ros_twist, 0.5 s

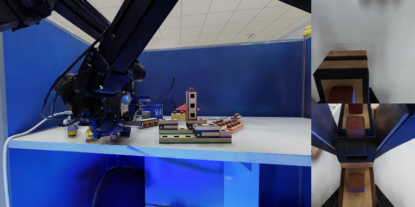R 380 89 18, 86 -13 -49, -15 -99 0, 32. L 423 83 44, 0 0 -100, -14 -99 0, 31. Camera -54 -23 124, 100 1 -4, 1 -100 -1

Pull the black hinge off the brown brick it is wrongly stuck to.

right_twist: {linear: {x: 0.000, y: 0.000, z: -0.003}, angular: {x: 0.00, y: 0.00, z: 0.00}}
right_gripper: {position: 0.017}
left_twist: {linear: {x: 0.001, y: 0.000, z: 0.000}, angular: {x: 0.00, y: 0.00, z: 0.00}}
left_gripper: {position: 0.017}
